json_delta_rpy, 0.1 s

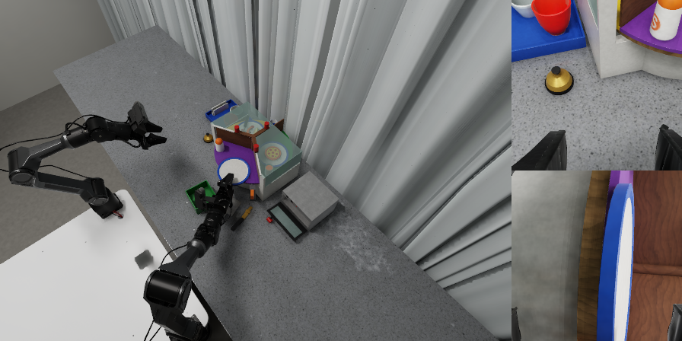R 395 -26 98, 81 55 -21, 18 12 98, 74. L 294 243 208, 78 -20 -59, -25 -97 -1, 49. Camera 111 -516 1065, 34 41 -84, 77 -64 0

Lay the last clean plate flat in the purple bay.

{"right": {"position": {"x": -1.3, "y": -0.6, "z": -2.7}, "rotation": {"roll": -2.3, "pitch": 3.2, "yaw": -0.4}, "grip": 0.95}, "left": {"grip": 0.50}}
